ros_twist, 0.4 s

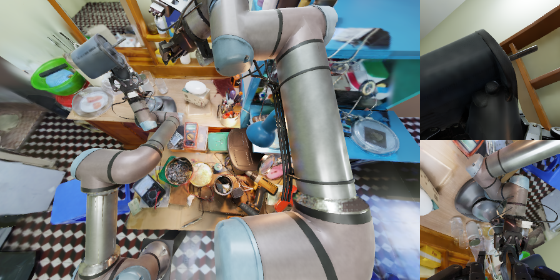R 737 150 515, 27 68 -68, -75 60 29, 30. L 848 450 402, 70 37 61, 56 -81 -16, 62. Camera 305 -13 790, 41 3 -91, 3 -100 -2

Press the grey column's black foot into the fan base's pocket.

right_twist: {linear: {x: 0.000, y: 0.000, z: 0.000}, angular: {x: 0.00, y: 0.00, z: 0.00}}
right_gripper: {position: 0.030}
left_twist: {linear: {x: -0.001, y: -0.003, z: -0.008}, angular: {x: 0.00, y: 0.00, z: 0.00}}
left_gripper: {position: 0.022}
